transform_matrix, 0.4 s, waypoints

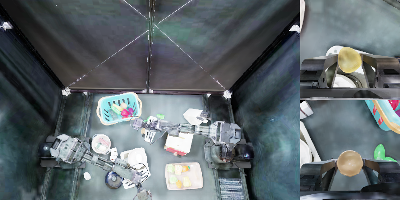R 108 23 120, 9 39 -92, 97 -23 0, 38. L -162 45 93, -10 -17 -98, -46 88 -11, 30. Camera -187 28 1252, 41 -3 -91, 0 -100 4
right matrix: 0.213 0.972 0.095 0.108 0.891 -0.233 0.390 0.023 0.402 0.001 -0.916 0.120; gripper: 0.038
left matrix: -0.883 -0.458 -0.099 -0.162 -0.438 0.882 -0.171 0.045 0.166 -0.107 -0.980 0.093; gripper: 0.030

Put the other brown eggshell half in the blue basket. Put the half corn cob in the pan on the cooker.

right matrix: 0.509 0.835 0.210 0.183 0.683 -0.540 0.491 0.103 0.523 -0.107 -0.846 0.190; gripper: 0.027
left matrix: -0.584 -0.810 -0.056 -0.096 -0.768 0.574 -0.284 0.071 0.262 -0.123 -0.957 0.101; gripper: 0.020
